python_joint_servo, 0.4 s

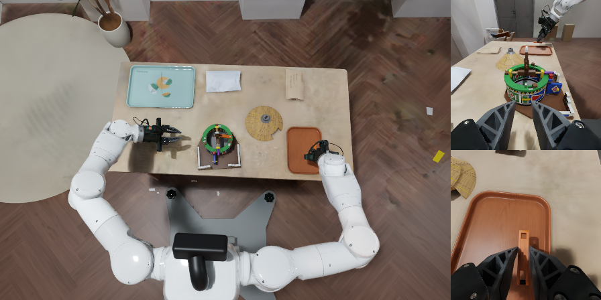R joints -17 -12 -12 -82 88 29 -1, 481 -458 64, 54 3 -84, 11 -99 4, 14. L joints 2 -44 39 -58 -85 -27 -64, 498 170 152, 11 -90 -42, -99 -12 0, 19. Camera 112 -71 1398, 26 2 -97, 5 -100 -1
right.servo_j([-0.288, -0.216, -0.205, -1.440, 1.540, 0.498, -0.015])
right.gripper.move(0.014)
left.servo_j([0.039, -0.762, 0.675, -1.006, -1.481, -0.475, -1.117])
left.gripper.move(0.019)

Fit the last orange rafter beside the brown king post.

right.servo_j([-0.204, -0.070, -0.148, -1.771, 1.453, 0.504, -0.142])
right.gripper.move(0.000)
left.gripper.move(0.020)
